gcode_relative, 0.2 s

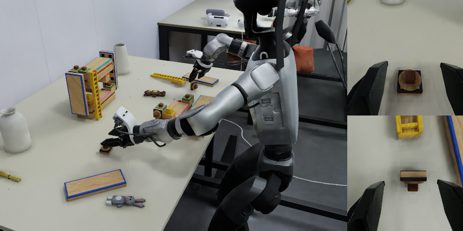R 316 -296 54, 46 -18 -87, -40 -92 -2, 52. L 431 240 51, 93 9 -34, 11 -99 2, 54. Camera -87 1000 638, 31 -81 -49, -93 -36 0

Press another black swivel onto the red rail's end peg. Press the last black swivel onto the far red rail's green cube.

T1 G91 G1 X-0.6 Y1.0 Z0.2 A-0.4 B-0.1 C0.4 S53.2
T2 G91 G1 X0.2 Y-0.1 Z0.4 A0.0 B0.0 C0.0 S53.9
